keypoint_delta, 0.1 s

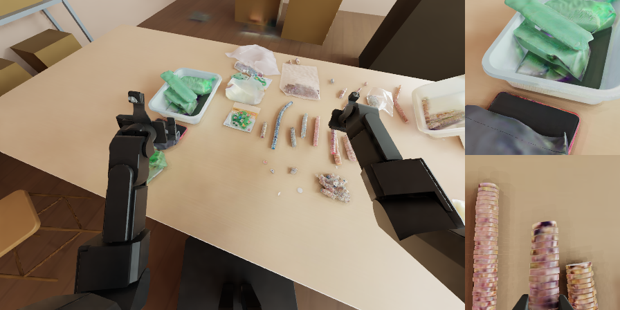R 433 504 438, 15 87 47, 94 2 -33, 16. L -241 365 342, -9 41 91, 99 12 4, 99. Base. Camera 562, 0 86 50, 100 0 0

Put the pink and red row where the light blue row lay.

R503506502515500493486500502 L500500500500500500500500500 B500500500
